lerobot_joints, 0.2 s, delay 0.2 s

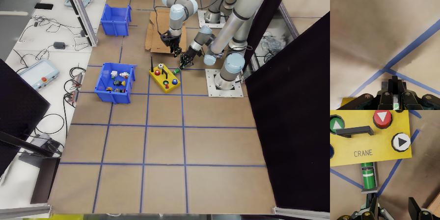R joints 138 -57 74 -107 -90 17, 381 239 154, -2 0 -100, 51 -86 -1, 46. L joints -110 -99 -158 8 119 129, 312 255 30, 45 35 -82, -60 80 0, 9. Camera 465 1133 1020, -3 -46 -89, -100 -1 3
{"right_j1.pos": 137.6, "right_j2.pos": -57.2, "right_j3.pos": 74.1, "right_j4.pos": -106.9, "right_j5.pos": -89.9, "right_j6.pos": 17.0, "right_grip.pos": 52, "left_j1.pos": -109.7, "left_j2.pos": -99.4, "left_j3.pos": -158.0, "left_j4.pos": 8.4, "left_j5.pos": 119.1, "left_j6.pos": 128.6, "left_grip.pos": 10}

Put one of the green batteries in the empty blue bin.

{"right_j1.pos": 139.6, "right_j2.pos": -56.2, "right_j3.pos": 76.7, "right_j4.pos": -110.7, "right_j5.pos": -90.0, "right_j6.pos": 16.4, "right_grip.pos": 52, "left_j1.pos": -112.5, "left_j2.pos": -98.4, "left_j3.pos": -158.4, "left_j4.pos": 6.2, "left_j5.pos": 120.1, "left_j6.pos": 125.5, "left_grip.pos": 0}
